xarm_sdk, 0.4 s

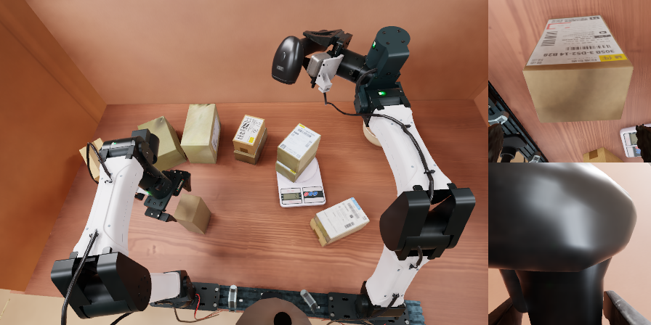R 533 -65 437, 53 84 7, 20 -21 96, 55. L 220 259 188, -7 -22 -97, 97 -26 -1, 91. Camera -3 3 822, 49 12 -86, 7 -99 -9
right.set_servo_cartesian([533.2, -65.4, 437.2, 85.9, -16.4, 148.8])
right.set_gripper_position(507)
left.set_servo_cartesian([220.4, 258.7, 188.1, -179.5, 13.4, 74.9])
left.set_gripper_position(847)

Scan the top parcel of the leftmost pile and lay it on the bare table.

right.set_servo_cartesian([533.2, -65.4, 437.1, 85.9, -16.4, 148.8])
right.set_gripper_position(142)
left.set_servo_cartesian([223.9, 256.8, 180.3, -179.7, 25.3, 80.3])
left.set_gripper_position(849)
